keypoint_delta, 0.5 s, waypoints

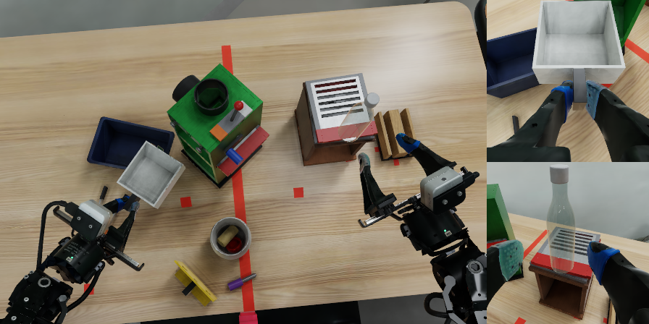R 199 582 182, -44 8 89, 90 -1 44, 56. L -187 711 123, 47 45 76, 84 2 -54, 10. Camera 813, 0 96 26, 100 0 0

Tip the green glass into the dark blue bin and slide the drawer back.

R500500500496501498504500502 L516508496499504496517505487
